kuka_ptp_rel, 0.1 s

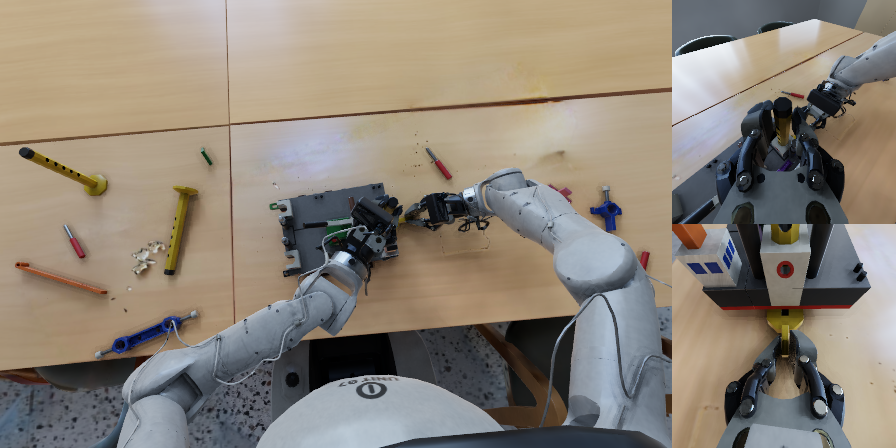R joints -13 -59 -48 -40 -57 -40 -66, 420 -173 24, -7 89 -44, 100 8 0, 10. L joints 60 -69 -24 -108 64 28 -17, 412 -98 204, 75 -63 -21, -64 -77 1, 23. Camera 238 32 909, 20 -2 -98, -9 -100 0

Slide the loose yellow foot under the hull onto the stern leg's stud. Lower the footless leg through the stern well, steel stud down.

R: PTP_REL {A1 0.08, A2 0.00, A3 0.09, A4 -0.34, A5 0.19, A6 0.07, A7 0.40}
R: GRIP(0.0)
L: PTP_REL {A1 0.00, A2 0.01, A3 -0.02, A4 0.00, A5 -0.03, A6 -0.05, A7 0.00}
L: GRIP(0.0)
